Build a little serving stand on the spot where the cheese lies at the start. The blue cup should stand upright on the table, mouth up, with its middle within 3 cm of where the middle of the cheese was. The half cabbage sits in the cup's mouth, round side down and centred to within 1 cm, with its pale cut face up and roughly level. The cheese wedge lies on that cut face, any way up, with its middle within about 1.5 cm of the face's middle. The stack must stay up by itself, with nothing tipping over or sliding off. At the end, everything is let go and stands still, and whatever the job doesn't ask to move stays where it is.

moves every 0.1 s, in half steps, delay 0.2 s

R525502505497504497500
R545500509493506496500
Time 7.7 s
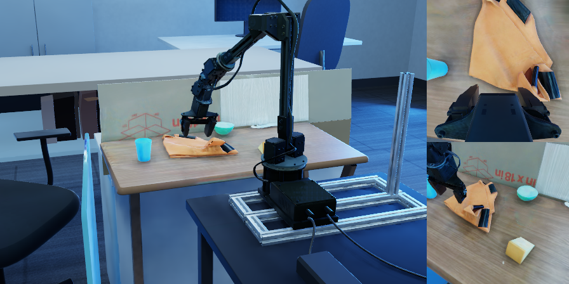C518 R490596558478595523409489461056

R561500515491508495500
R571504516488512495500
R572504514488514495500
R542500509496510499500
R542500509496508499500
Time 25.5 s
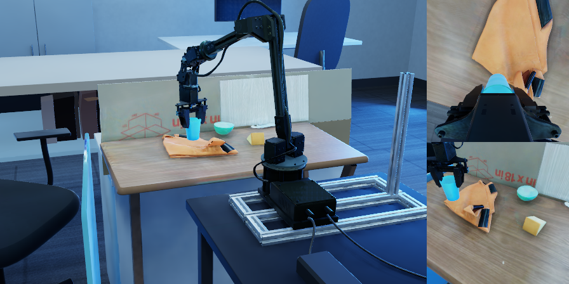C518 R492590560501600499423500436042

R565506513500516500500
R578506517500520500500
R551504512500514500500
R550506509497514500500
R565506513499516502500
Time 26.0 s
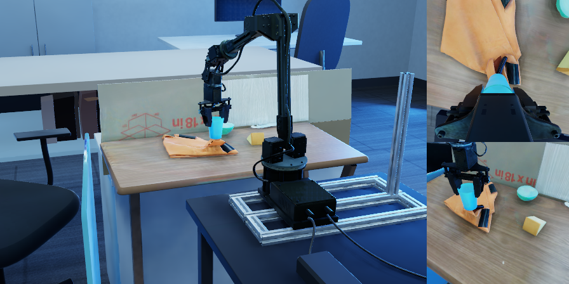C518 R505590563501600499416500446042

R578506517500522500500
R550506509500516500500
R548506509500514500500
R565506511500516500500
R579506515499520502500
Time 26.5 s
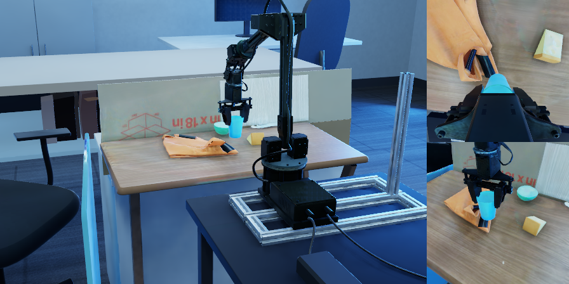C518 R518591567501600499411500454042

R552506507497514500500
R549512508498514499500
R555518510500516500500
R558518510499516502500
R541516504497512500500
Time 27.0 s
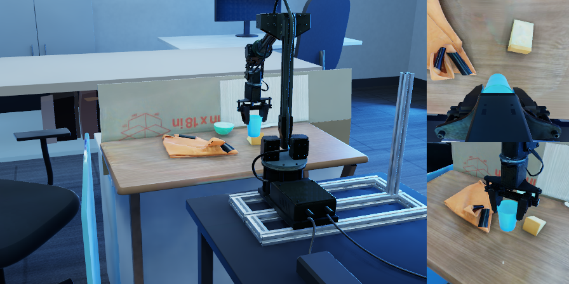C518 R532591570500600501406500466042

R520526501497508500500
R508532499
R507532495
R507530495
R507526495
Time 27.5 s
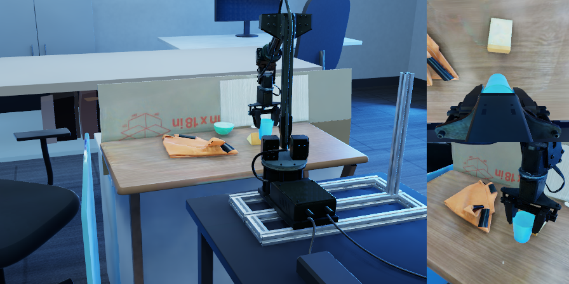C518 R537595571500600501405500470042

R505520494
R505518494
R504520495
R504524495
R504520495
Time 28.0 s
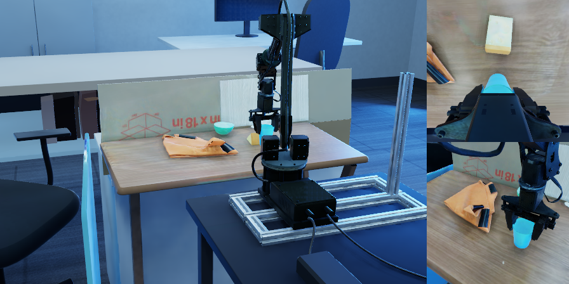C518 R537599571500600501405500470042

R502512494
R504508495
R504508495499504502514
R502508494499504502514
R502508494497502500509
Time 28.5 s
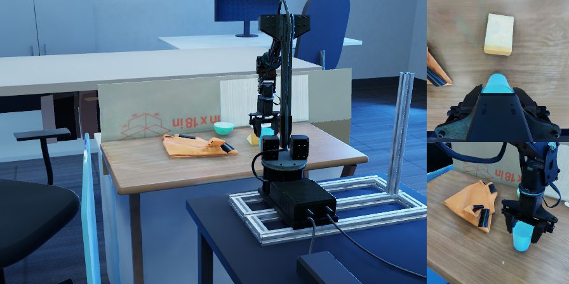C518 R537601572500600500405500470047

R503504497
R501504498
hold
hold
hold
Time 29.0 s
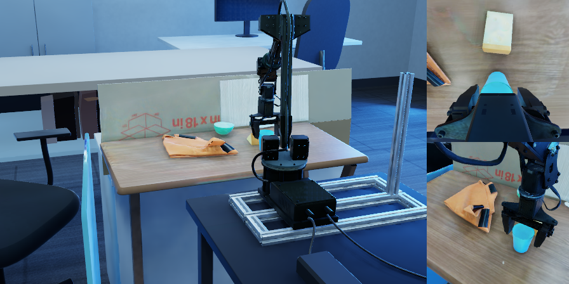C518 R538602571500600499404500470056

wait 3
R492476506502504501500
R484454513500508500500
R466462531500516500500
R450474549506520500500
R444484547503516500500
R444496544500516500500
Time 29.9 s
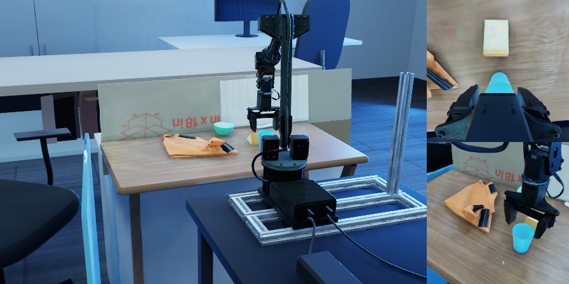C518 R533596576500600500401500484056

R441500547500520500500
R442502543498518499500
R441502544498520499500
R444500544500518500500
R450502537500514500500
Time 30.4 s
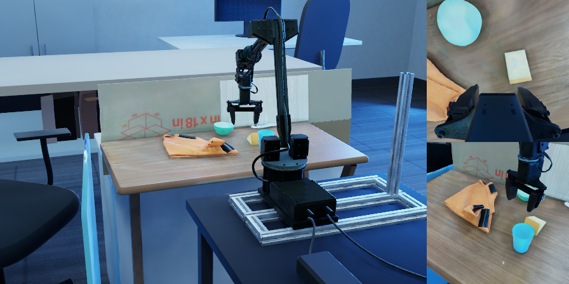C518 R521596587500600499400500504056

R462500526500510500500
R469502521500508500500
R470504519500508500500
R474506515500506500500
R477506512
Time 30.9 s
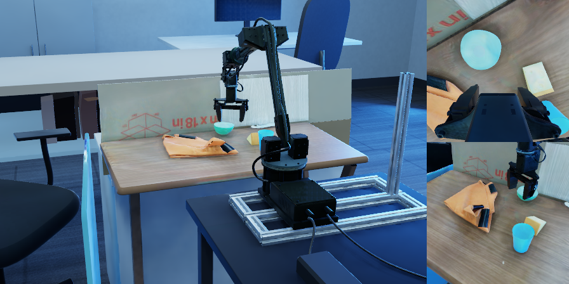C518 R513597594500600499401500515056

R481502510500504500500
R481502510
R481500510502502501500
R479500509502504501500
R484500507
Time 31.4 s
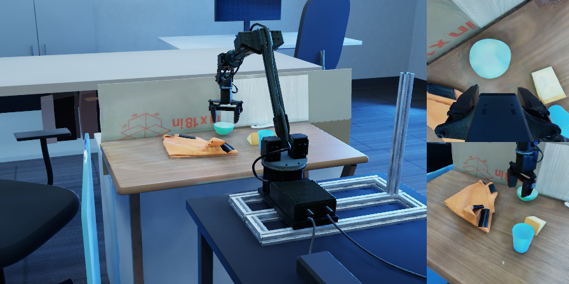C518 R510599597500600499402500519056

R487500502
R492498501
R492494501
R492496501
R492496501
R494498500
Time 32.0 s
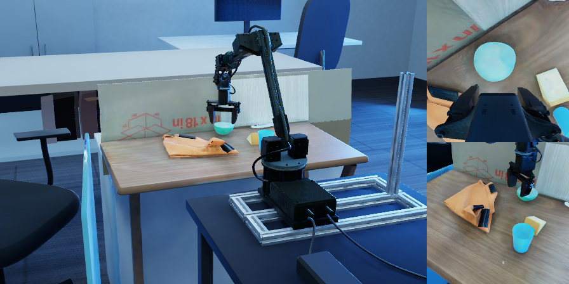C518 R509599598500600499402500520056

hold
hold
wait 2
R503520503
R506538508
R508544509501502498500
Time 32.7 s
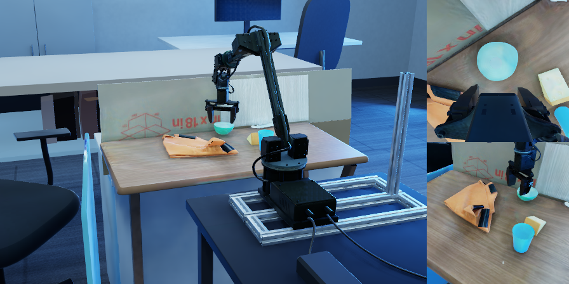C518 R508600598500600499402500520056

R511542512
R511526515
R511514518
R510504519500498500500
R512500520
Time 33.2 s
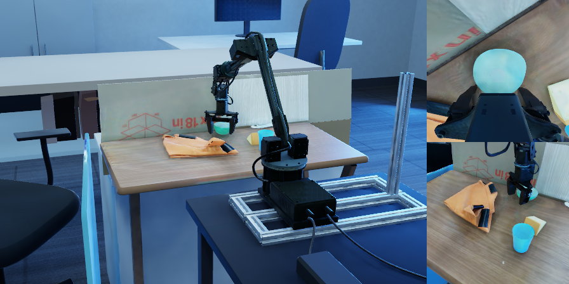C518 R507608600500600499402500520056

R514502512
R512502505
R509500502498500499495
R509500502500500497495
R507500501501500498495
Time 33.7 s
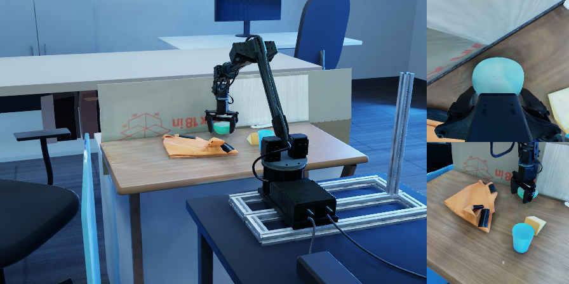C518 R508608602500600499402500520054

R507500504500500500495
R507500501500500500495
R504500501501500498508
hold
R500482500
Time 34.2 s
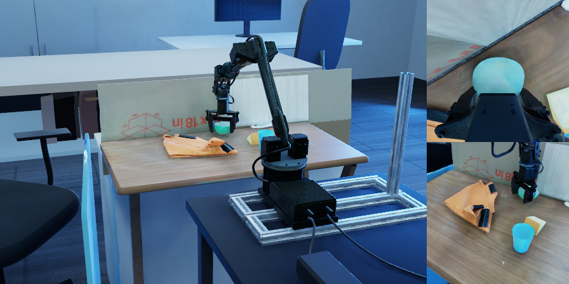C518 R508608603500600499402500521054

R500464500
R500446500
R500434503
R498454506
R498480506
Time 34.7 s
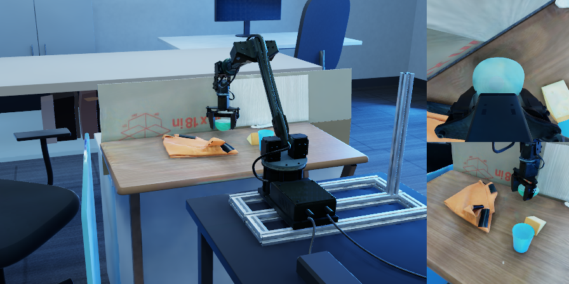C518 R509601602500600496402501521054

R502494501
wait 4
R513492482
R528488464503500500500
R537484450506500500500
R544484445
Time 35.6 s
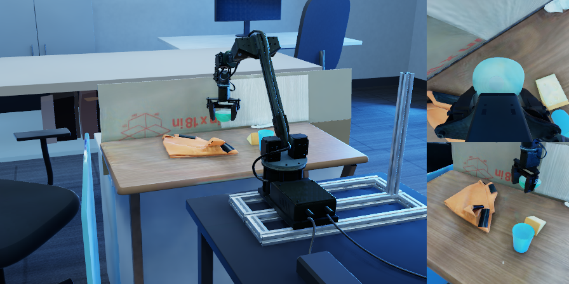C518 R510597599500600499402500521054

R544484445504498498500
R544484445507500498500
R545482444507500498500
R547484442
R547484442504500498500
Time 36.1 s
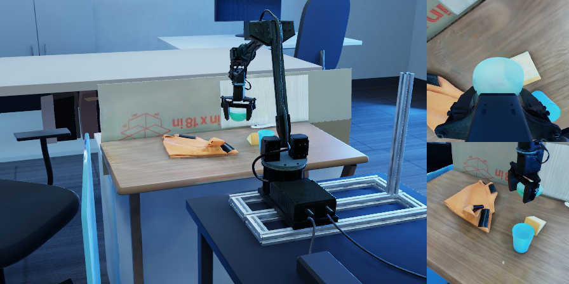C518 R521593586500600503402499521054

R547484442507500498500
R545484441507500498500
R543496447
R535506456
R528510464
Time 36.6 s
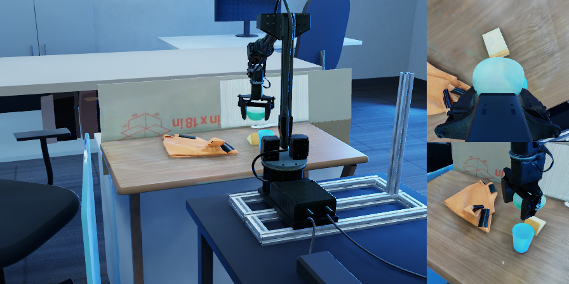C518 R532590572500600507402498520054

R521508476503500500500
R510516488
R502522494
R501524496
R500522494
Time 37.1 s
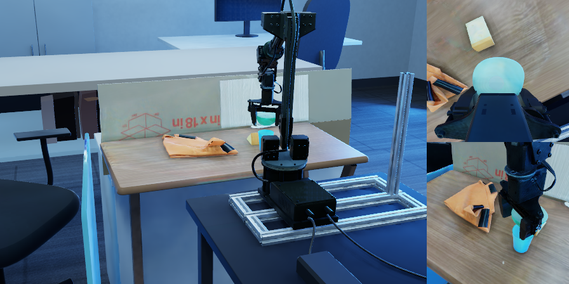C518 R536592567500600509402498521054

R498518496
R500514497
R500516497
R500520497497500500500
R501518496
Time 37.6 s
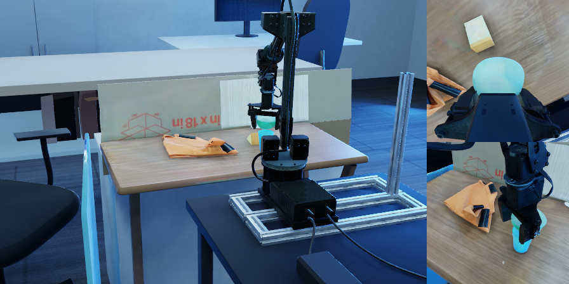C518 R536594567500599511402498521054

R501512496
R498508496
R500506497498500499514
R500506497
R500504497
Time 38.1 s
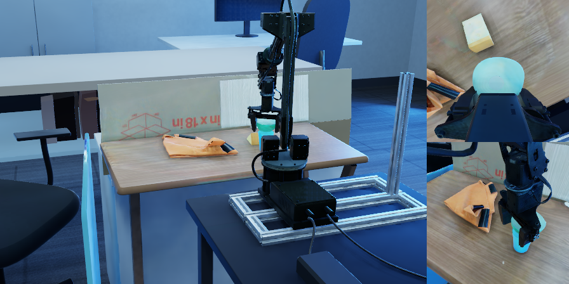C518 R536596567500600509402498521054

R500504497
hold
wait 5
R496494486
R494488474
R496468480
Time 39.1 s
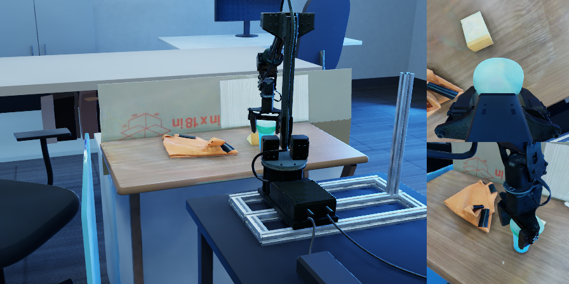C518 R537598566501600508402499521056

R498444493
R493438520500488500500
R489434546500476500500
R488454558500468500500
R486476559497468500500
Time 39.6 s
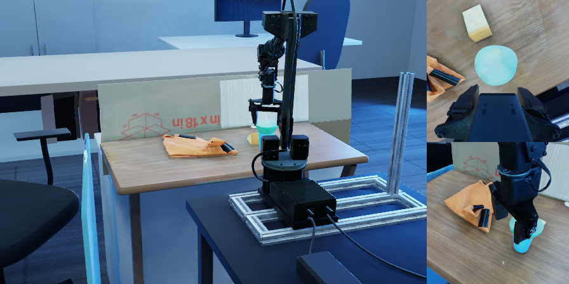C518 R536586566501600506401500514056

R484494562493468502500
R481502565493466502500
R484526555494474500500
R486542544497486500500
R490540533497490503500
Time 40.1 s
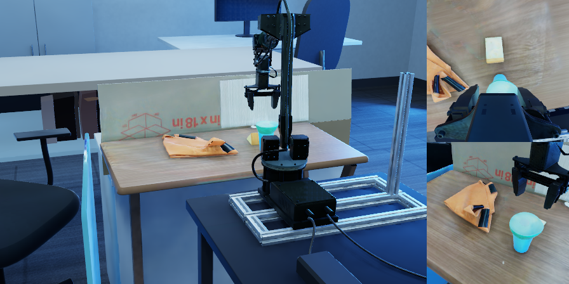C518 R534585580501600501401501485056

R489522525500492503500
R490518518
R491522513
R491520511
R492516509
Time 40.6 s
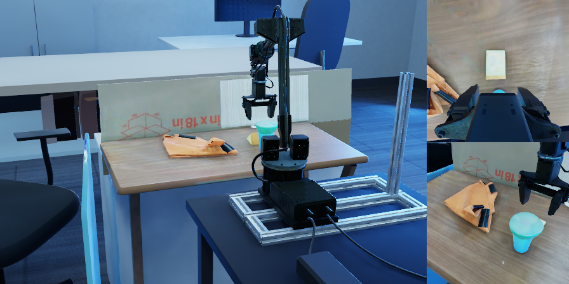C518 R534594586502600499402501481056

R491512508
R491512508
R492510509
R492510509
R491508508
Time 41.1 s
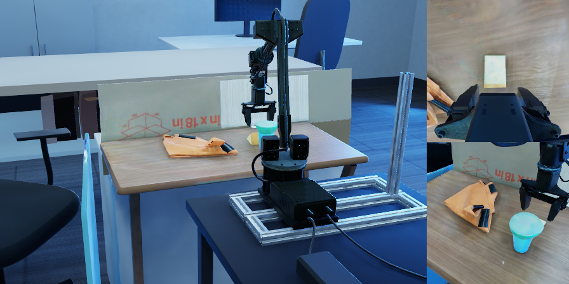C518 R534598587502600499402501481056

R489502507
R490496505
R490496505
R492496506
R493496505
R495496503
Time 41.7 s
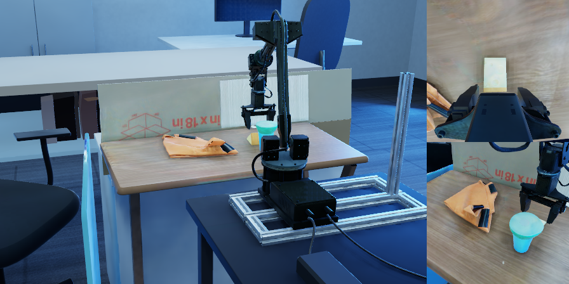C518 R533600587501600499402501481056

R496498502
hold
hold
hold
hold
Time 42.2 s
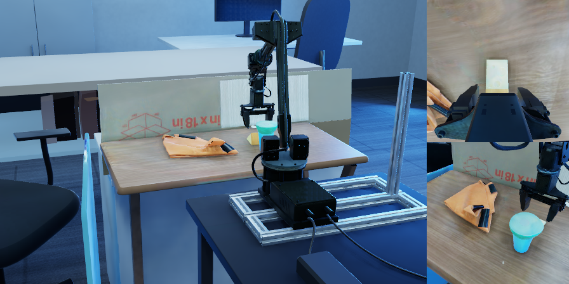C518 R533599588500600500402500480056

R500520497
R499540492497500500500
R499548489494500500500
R499548489494500500500
R499536492
R500524494
R500512494
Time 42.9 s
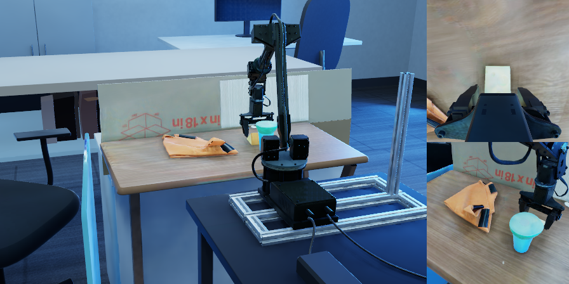C518 R532608588500600501402500480056

R501508493
R500504494497500500494
R500504494497500500494
R501504496498500499488
R500504494497500500488
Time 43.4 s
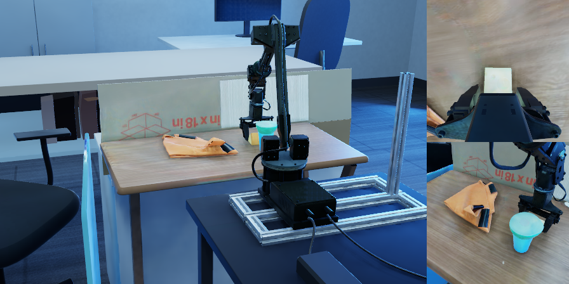C518 R532609588500600500402500480051

R501502496497500500488
R500502497498500499488
R500502497500500500488
R501502498500500500488
R501500498498500499494
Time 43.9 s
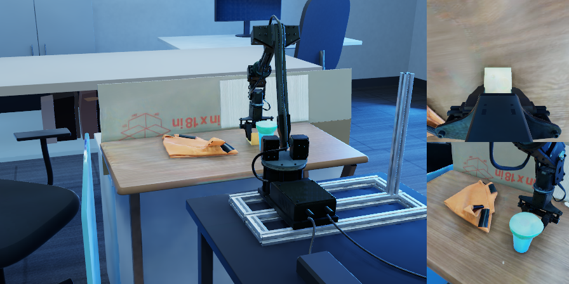C518 R532609588500600500402500480036

R500500497498500499494
R500488500500500500494
R500474500500500500504
R500460500
R500452503
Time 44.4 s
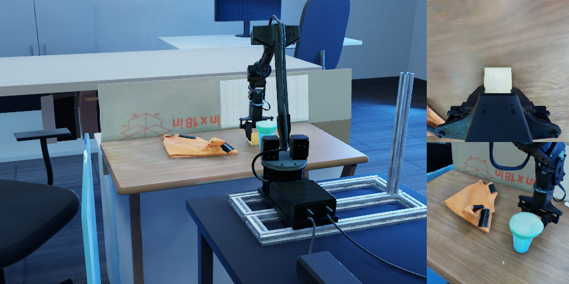C518 R532609587500600498402499480036

R502464507
R501482508
R502490507
R501490508
R502490507
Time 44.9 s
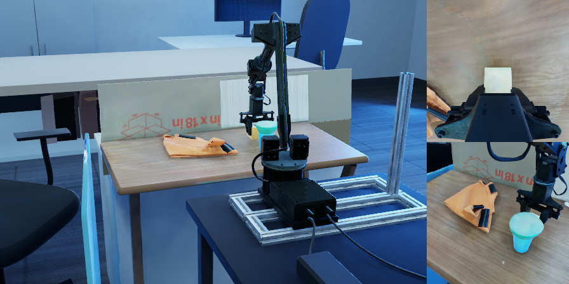C518 R532604586500600496402499480036

R502490507
R500492506
R500494503
hold
hold
hold
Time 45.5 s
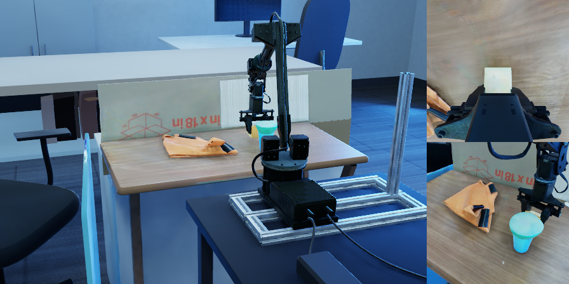C518 R532603587499600497402499480036

hold
R500474500
R500448500
R500416503
R500398503
R510424479
R519456453506500500500
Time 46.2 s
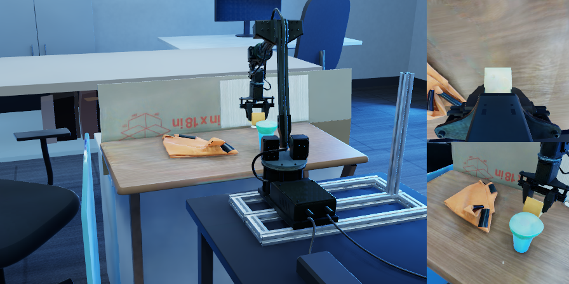C518 R532588586499600496402498480036

R522478450
R520504452
R523520454
R524522457500502500500
R520516467
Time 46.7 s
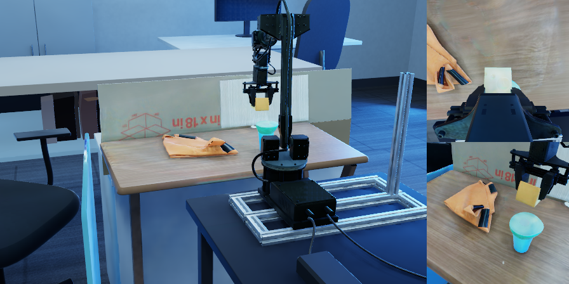C518 R534583576499600498402498479036

R515520479
R509524489
R508524491
R508522494497502497500
R506522492
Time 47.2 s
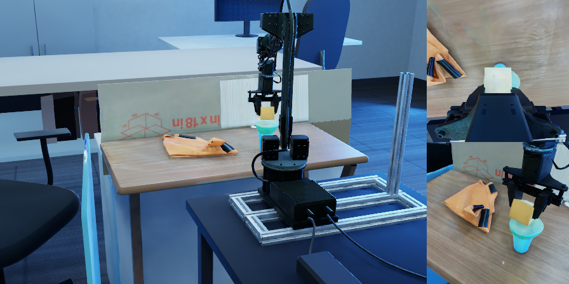C518 R537586571499600500402499479036

R507520495
R507520495
R505518497
R507516495
R507512495
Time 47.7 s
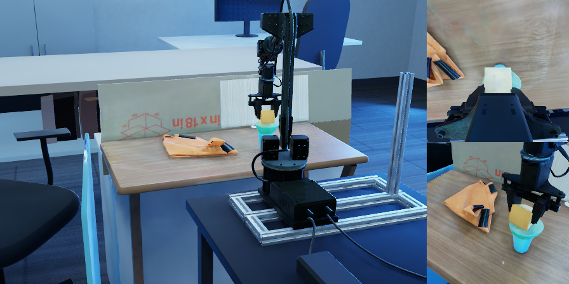C518 R537589571499600501402499480036

R505508497497500500521
R505508497497500500521
R505508497498500499512
R504506498
R503504500
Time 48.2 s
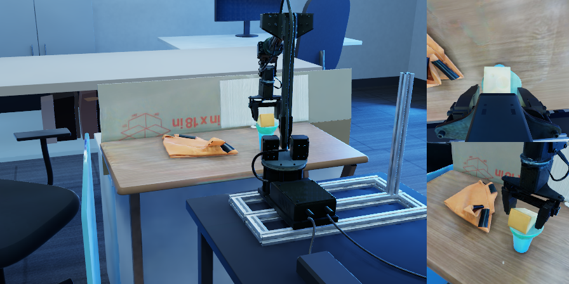C518 R537590571499600500402499480055

R503502500
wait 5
R500478500
R500454500
R500440494
R500428494
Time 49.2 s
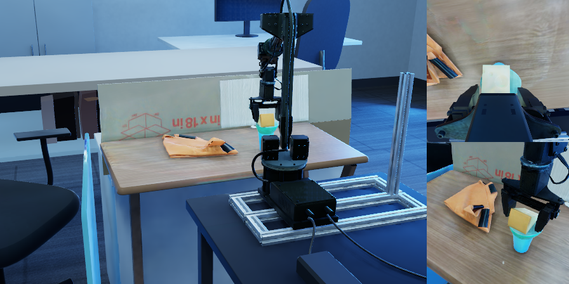C518 R537589569499600496402498480055

R501428477
R501432464
R501456477
R500482494
R500494500
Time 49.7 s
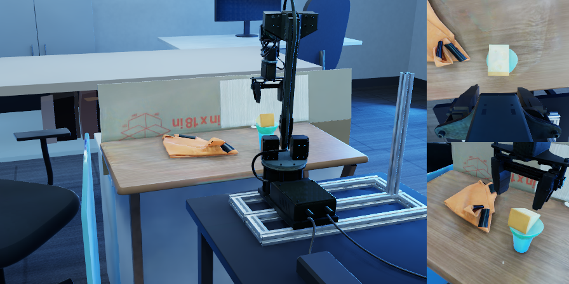C518 R538574564499600498402499480055

hold
hold
hold
hold
hold
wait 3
